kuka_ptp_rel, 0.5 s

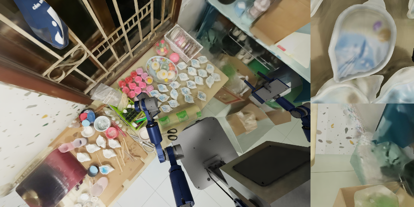R joints -138 68 120 -144 33 34 -13, 387 -405 116, 92 -1 -39, 10 -96 27, 86. L joints -129 -99 97 -73 -14 106 64, 535 264 63, 5 -29 -96, -98 -19 1, 76. Camera 423 316 913, 13 -7 -99, -45 -89 0

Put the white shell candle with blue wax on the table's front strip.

L: PTP_REL {A1 0.61, A2 0.14, A3 0.09, A4 1.50, A5 0.06, A6 -2.00, A7 0.52}
L: GRIP(75.3)
